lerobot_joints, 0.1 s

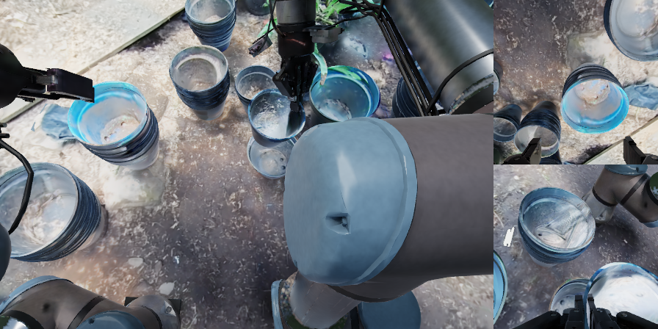R joints 95 -74 84 -64 -93 -41, 438 -159 246, -57 -1 -82, -51 79 35, 6. L joints 72 -125 112 -101 -82 -15, 376 246 442, 44 -6 -90, 16 99 1, 87. Camera 79 -12 789, 38 -3 -92, -12 -99 -2
{"right_j1.pos": 95.2, "right_j2.pos": -74.4, "right_j3.pos": 83.7, "right_j4.pos": -64.0, "right_j5.pos": -93.1, "right_j6.pos": -40.7, "right_grip.pos": 7, "left_j1.pos": 72.5, "left_j2.pos": -125.4, "left_j3.pos": 112.1, "left_j4.pos": -101.2, "left_j5.pos": -81.9, "left_j6.pos": -15.0, "left_grip.pos": 99}

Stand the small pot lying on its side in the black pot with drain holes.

{"right_j1.pos": 96.8, "right_j2.pos": -74.3, "right_j3.pos": 86.6, "right_j4.pos": -66.0, "right_j5.pos": -95.2, "right_j6.pos": -37.2, "right_grip.pos": 0, "left_j1.pos": 72.5, "left_j2.pos": -125.4, "left_j3.pos": 112.1, "left_j4.pos": -101.2, "left_j5.pos": -81.9, "left_j6.pos": -15.0, "left_grip.pos": 99}
